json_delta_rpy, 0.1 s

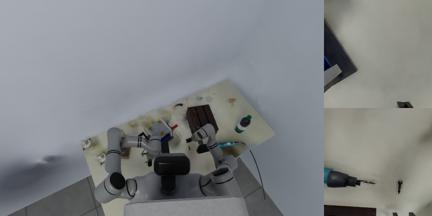R 356 -195 80, 25 6 -97, -23 97 0, 23. L 224 101 66, 0 16 -99, -100 -7 -1, 8. Camera -146 48 1287, 54 -4 -84, -4 -100 2

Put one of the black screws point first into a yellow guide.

{"right": {"grip": 0.34}, "left": {"position": {"x": 8.3, "y": -1.3, "z": 14.1}, "rotation": {"roll": -4.0, "pitch": -0.7, "yaw": 0.7}, "grip": 0.00}}
